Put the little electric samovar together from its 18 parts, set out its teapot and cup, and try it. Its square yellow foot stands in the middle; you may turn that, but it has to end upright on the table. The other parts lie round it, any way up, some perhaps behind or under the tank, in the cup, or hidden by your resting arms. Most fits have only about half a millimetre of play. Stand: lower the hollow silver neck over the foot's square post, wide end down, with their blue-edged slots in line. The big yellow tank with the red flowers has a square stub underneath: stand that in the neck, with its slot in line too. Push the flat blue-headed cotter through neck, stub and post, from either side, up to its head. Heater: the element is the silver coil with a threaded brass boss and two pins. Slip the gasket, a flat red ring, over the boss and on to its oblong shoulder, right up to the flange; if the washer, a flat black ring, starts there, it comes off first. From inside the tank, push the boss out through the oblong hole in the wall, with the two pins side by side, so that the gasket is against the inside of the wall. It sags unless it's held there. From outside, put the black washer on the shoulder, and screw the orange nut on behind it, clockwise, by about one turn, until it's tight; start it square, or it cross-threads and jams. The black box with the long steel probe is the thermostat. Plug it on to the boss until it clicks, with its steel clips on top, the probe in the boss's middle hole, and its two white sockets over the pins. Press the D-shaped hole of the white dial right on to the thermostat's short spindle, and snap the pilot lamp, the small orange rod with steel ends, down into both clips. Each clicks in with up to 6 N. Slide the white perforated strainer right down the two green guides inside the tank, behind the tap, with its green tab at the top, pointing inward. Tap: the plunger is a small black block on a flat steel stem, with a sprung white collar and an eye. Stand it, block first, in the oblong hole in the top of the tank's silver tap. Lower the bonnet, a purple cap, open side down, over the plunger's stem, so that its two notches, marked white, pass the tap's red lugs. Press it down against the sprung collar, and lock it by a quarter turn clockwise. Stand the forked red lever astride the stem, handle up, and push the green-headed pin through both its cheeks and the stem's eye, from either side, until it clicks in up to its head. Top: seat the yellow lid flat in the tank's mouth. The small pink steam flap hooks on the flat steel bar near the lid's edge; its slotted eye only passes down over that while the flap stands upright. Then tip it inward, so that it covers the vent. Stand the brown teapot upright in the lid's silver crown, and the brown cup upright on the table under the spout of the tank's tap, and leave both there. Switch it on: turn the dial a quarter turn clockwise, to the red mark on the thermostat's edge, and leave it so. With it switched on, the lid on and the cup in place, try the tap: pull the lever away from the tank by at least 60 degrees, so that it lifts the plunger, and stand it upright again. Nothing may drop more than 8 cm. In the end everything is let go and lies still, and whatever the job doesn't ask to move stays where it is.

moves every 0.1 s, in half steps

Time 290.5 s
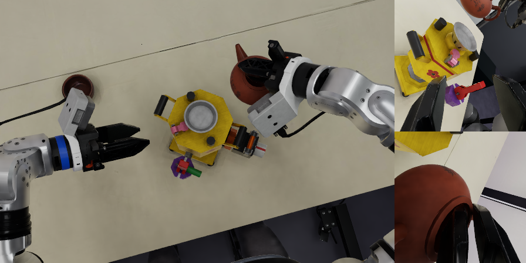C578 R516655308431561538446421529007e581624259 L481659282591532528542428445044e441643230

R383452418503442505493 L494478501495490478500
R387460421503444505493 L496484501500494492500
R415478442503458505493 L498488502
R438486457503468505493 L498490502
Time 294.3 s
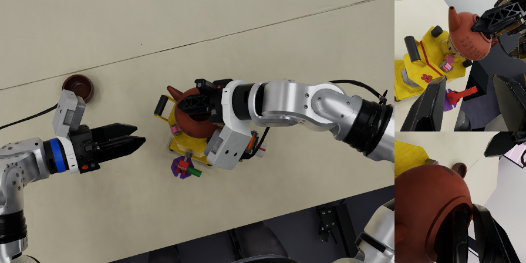C578 R495655293424563512437423504008e571626268 L480656283591527531540425447044e441643229

R500500500498502500506
hold
R502504498
hold
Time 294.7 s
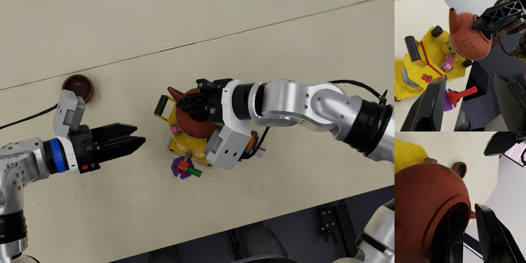C578 R495655293424563513437423504012e571626267 L480656283591527531540425447044e441643229

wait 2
R502500498
R504496499
R511492498
R513488497
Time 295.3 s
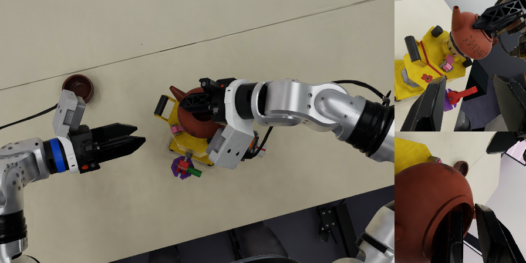C578 R497655293424564513436423505012e572625267 L480656283591527531540425447044e441643229

R515480495
R514474493
R518466494
R518462492
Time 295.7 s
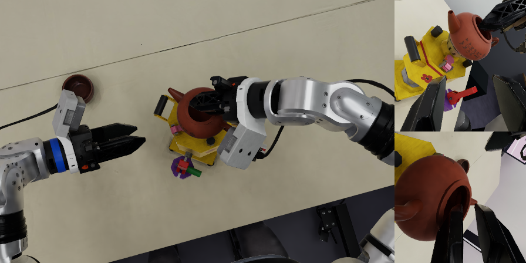C578 R501652293425565514435424506012e575624265 L480656283591527531540425447044e441643229

R520454492
R520450492
R516458493
R512466494
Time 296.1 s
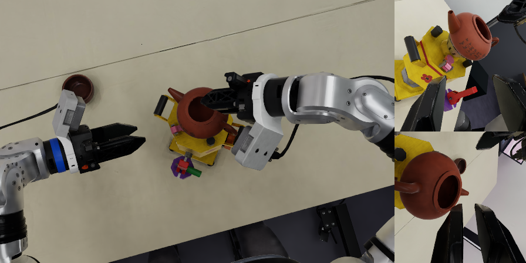C578 R505646292425565513435424505012e577622262 L480656283591527531540425447044e441643229

R505478497
R500484500
R498490502
R496490501
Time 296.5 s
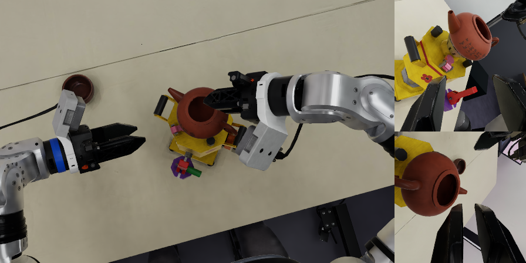C578 R506644291425565513435424505012e578622262 L480656283591527531540425447044e441643229

R496490501
R496492501
R496494501
R498496500
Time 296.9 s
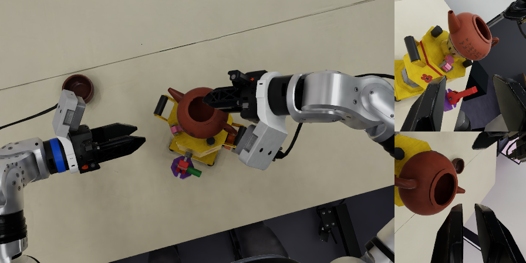C578 R505644292424564513436423505012e578622262 L480656283591527531540425447044e441643229

hold
hold
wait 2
R494510501500498498500
R489520502499496496500
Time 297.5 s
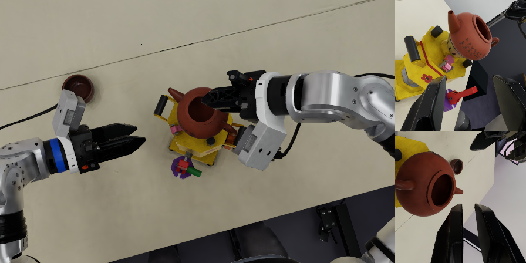C578 R504643291424563512437423504012e577622262 L480656283591527531540425447044e441643229

R483534502498496491500
R482546506499496487500
R490536506498498489500
R491532510500500492500
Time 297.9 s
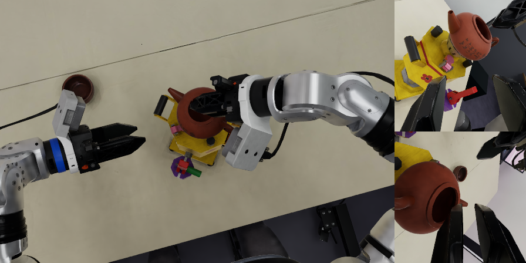C578 R501648291426567508433426503012e574623265 L480656283591527531540425447044e441643229

R490532508499500494500
R490528506
R492524508
R490522508
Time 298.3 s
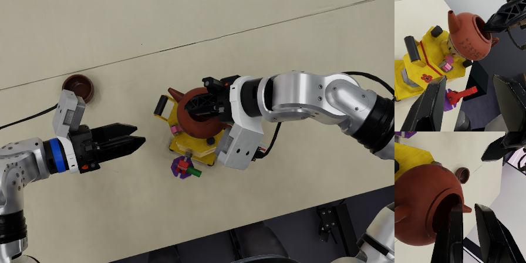C578 R498652291427568507432426503012e572624267 L480656283591527531540425447044e441643229

R490522506
R492518506
R492520506
R493518505
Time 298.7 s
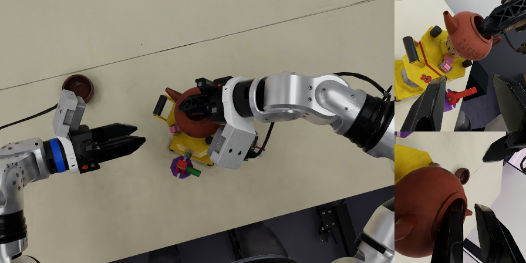C578 R496654292427568507432426503012e570624268 L480656283591527531540425447044e441643229

R495518503
R495514503
R497512503
R500510502
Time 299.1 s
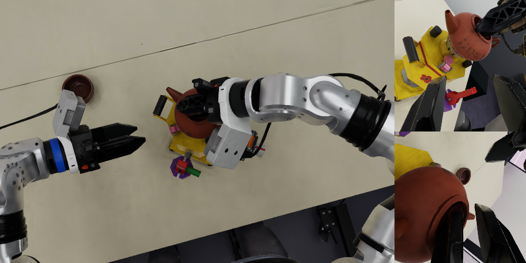C578 R495655292427568508432427504012e570625268 L480656283591527531540425447044e441643229

R502508502500500498487
R502508500500500498487
R502506500500500498494
R502506500502500498494
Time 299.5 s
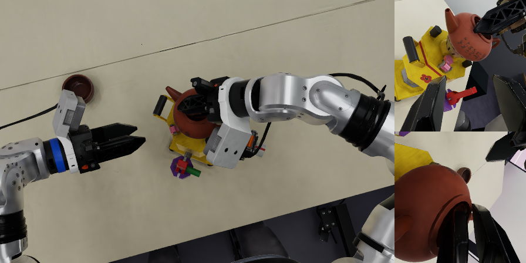C578 R495655292427568508432427504006e570625268 L480656283591527531540425447044e441643229

R502506500500500498494
R502506500
R502506500
R502506500
R502506500
R502506500
R502506500
R500504500
R500504500
R502500500
R502496498500500500494
R502492498503500505494
